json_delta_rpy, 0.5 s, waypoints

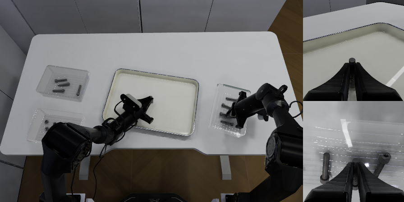R 333 -307 23, 9 28 -96, -97 23 -3, 7. L 389 15 44, 74 -62 -27, -65 -76 -1, 7. Camera -14 -14 869, 44 2 -90, 1 -100 -2

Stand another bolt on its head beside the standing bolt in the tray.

{"right": {"position": {"x": 5.9, "y": 41.1, "z": 77.8}, "rotation": {"roll": -20.7, "pitch": -23.6, "yaw": 25.4}, "grip": 0.00}, "left": {"position": {"x": -2.5, "y": 1.2, "z": 4.6}, "rotation": {"roll": -0.3, "pitch": -0.2, "yaw": 0.0}, "grip": 0.23}}
